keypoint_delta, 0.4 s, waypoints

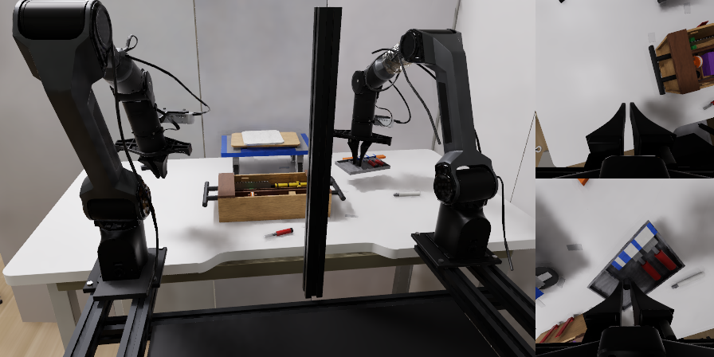R 255 406 1048, -1 100 2, 91 2 -41, 11. L -239 345 822, 5 94 34, 99 0 -14, 7. Camera 475, 0 40 92, 100 0 0

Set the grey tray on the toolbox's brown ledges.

R463468468509500492493499521 L500500500496499500505500499
